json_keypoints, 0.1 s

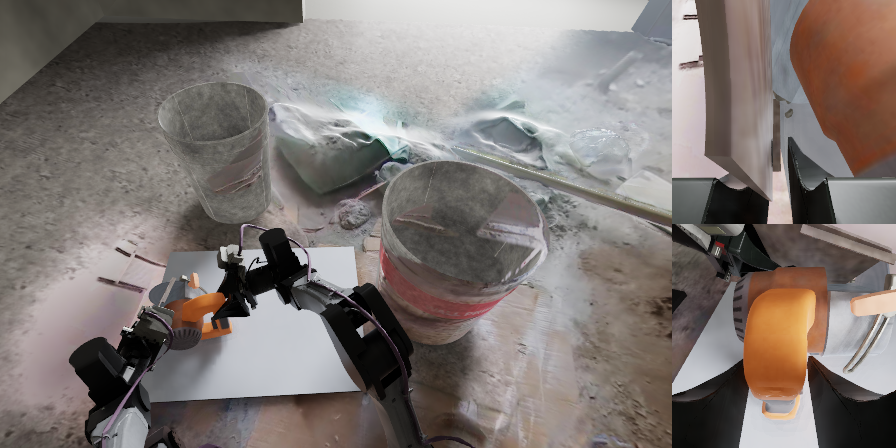R 295 202 121, -37 92 -13, 93 35 -13, 42. L 244 359 70, 90 14 -42, -9 -87 -48, 11. Camera -45 -58 849, 63 0 -77, 4 -100 3
{"right": {"points": [339.0, 91.4, 136.6, 266.3, 191.1, 125.1, 323.7, 212.8, 117.4]}, "left": {"points": [137.1, 342.1, 121.0, 243.1, 345.3, 62.8, 245.9, 372.3, 77.6]}}

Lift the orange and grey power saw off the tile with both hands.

{"right": {"points": [340.1, 98.2, 143.1, 287.2, 205.5, 129.0, 305.8, 212.5, 127.0]}, "left": {"points": [138.9, 343.6, 124.9, 245.4, 347.3, 67.7, 248.1, 373.7, 82.5]}}
